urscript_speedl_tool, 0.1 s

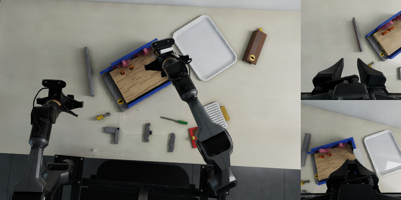R 51 1153 326, -14 89 44, 97 4 24, 18. L -320 1157 175, 4 92 40, 100 -1 -8, 41. Camera 1315, 0 99 14, 100 0 0

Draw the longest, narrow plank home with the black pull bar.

speedl(in_tool([0.082, 0.255, -0.015, -0.34, -0.01, 0.74]), a=5) # right
rq_move(255) # right
speedl(in_tool([0.000, 0.000, 0.000, 0.00, 0.00, 0.00]), a=5) # left
rq_move(150) # left
